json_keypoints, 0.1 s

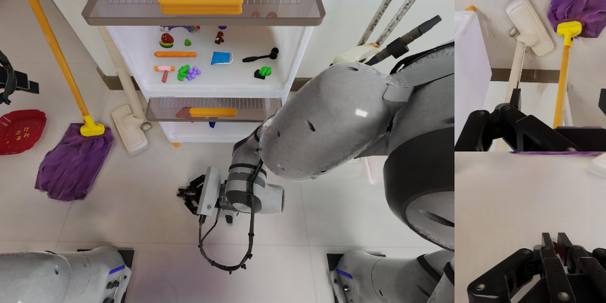R 238 166 18, 15 89 -43, 99 -16 0, 14. L 352 442 393, 47 -1 -88, -2 100 -2, 89. Camera 66 3 711, 43 1 -90, 2 -100 -1
{"right": {"points": [220.3, 59.0, 68.9, 220.8, 168.8, 17.6, 254.9, 163.3, 17.7]}, "left": {"points": [295.6, 442.8, 499.0, 351.5, 496.1, 392.2, 353.4, 387.4, 394.4]}}

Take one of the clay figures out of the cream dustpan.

{"right": {"points": [219.3, 57.9, 70.9, 224.8, 166.9, 19.5, 248.7, 163.1, 19.7]}}
